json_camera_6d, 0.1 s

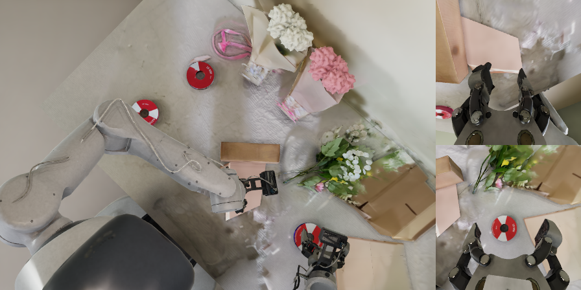R 312 268 1229, 24 -59 77, 94 33 -5, 121. L 70 155 1270, 22 16 96, 16 97 -20, 50. Camera 1368, 0 -13 -99
{"right": {"position": [0.312, 0.268, 1.229], "rotation": [0.227, -0.735, -0.639, 0.943, 0.331, -0.046], "gripper": 0.121}, "left": {"position": [0.070, 0.155, 1.270], "rotation": [0.962, -0.201, -0.183, 0.164, 0.966, -0.199], "gripper": 0.050}}

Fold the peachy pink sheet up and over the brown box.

{"right": {"position": [0.303, 0.282, 1.252], "rotation": [0.205, -0.784, -0.585, 0.957, 0.286, -0.048], "gripper": 0.121}, "left": {"position": [0.058, 0.184, 1.283], "rotation": [0.940, -0.263, -0.217, 0.212, 0.949, -0.232], "gripper": 0.040}}
